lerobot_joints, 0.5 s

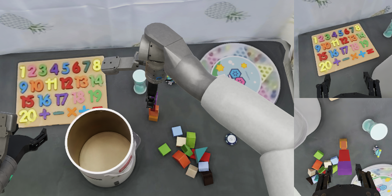R joints 90 -2 -113 -38 38 50 67, 537 -13 181, -1 4 -100, 96 -26 -2, 50. L joints 9 26 -18 -115 -10 56 -32, 463 329 195, 77 -21 -61, -26 -96 0, 72. Camera 135 41 1149, 38 -4 -92, -10 -100 0
{"right_j1.pos": 89.7, "right_j2.pos": -2.3, "right_j3.pos": -112.7, "right_j4.pos": -37.9, "right_j5.pos": 38.1, "right_j6.pos": 50.3, "right_j7.pos": 66.9, "right_grip.pos": 69, "left_j1.pos": 8.9, "left_j2.pos": 26.0, "left_j3.pos": -18.3, "left_j4.pos": -115.2, "left_j5.pos": -10.1, "left_j6.pos": 56.2, "left_j7.pos": -32.5, "left_grip.pos": 100}

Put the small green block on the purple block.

{"right_j1.pos": 98.1, "right_j2.pos": 4.6, "right_j3.pos": -114.2, "right_j4.pos": -55.0, "right_j5.pos": 34.6, "right_j6.pos": 44.2, "right_j7.pos": 68.0, "right_grip.pos": 70, "left_j1.pos": 8.9, "left_j2.pos": 26.0, "left_j3.pos": -18.3, "left_j4.pos": -115.2, "left_j5.pos": -10.1, "left_j6.pos": 56.2, "left_j7.pos": -32.5, "left_grip.pos": 100}
